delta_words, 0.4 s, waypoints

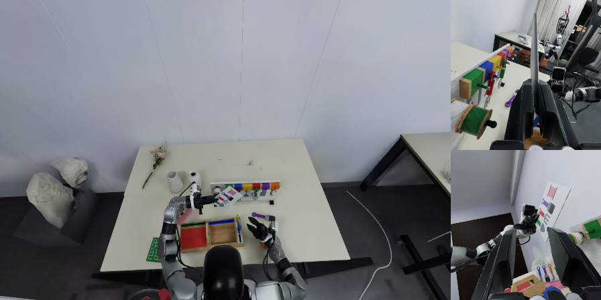R 77 872 327, -66 -67 34, 18 29 94, 31. L -66 807 410, 99 0 15, 14 -30 -94, 4. Camera 1076, -2 76 65, 100 3 0

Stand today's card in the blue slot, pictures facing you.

R right 10 down 36 near 8 tipaway 5 ccw 8 tipright 26 open 1 L left 27 down 57 near 16 tipaway 9 cw 5 tipleft 25 close 4
